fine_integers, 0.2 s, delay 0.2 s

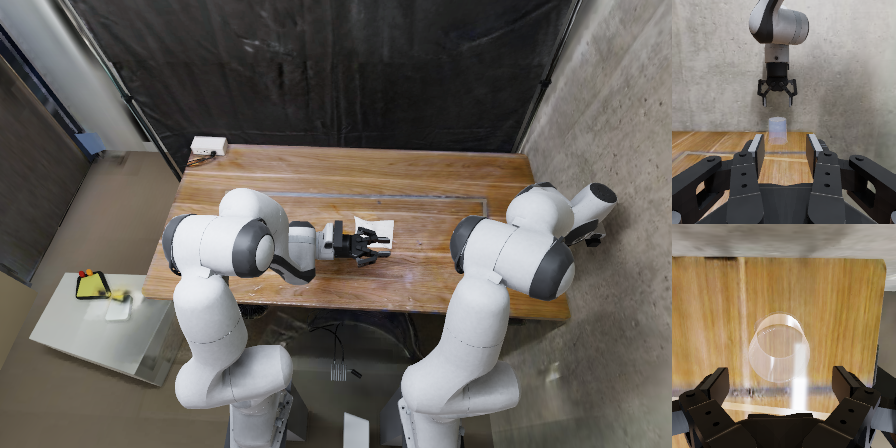R 448 -629 149, 0 0 -100, -100 0 0, 85. L 418 -106 209, 1 -100 1, -100 -1 0, 37. Camera -157 7 1246, 53 3 -85, 5 -100 -1
44843,-62875,14885,-22169,22241,8,8493,41806,-10646,20936,12105,-12011,12154,3652

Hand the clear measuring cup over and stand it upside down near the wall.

44939,-62980,14719,-22207,22239,-5,8490,41784,-10640,20938,12114,-12001,12139,3624
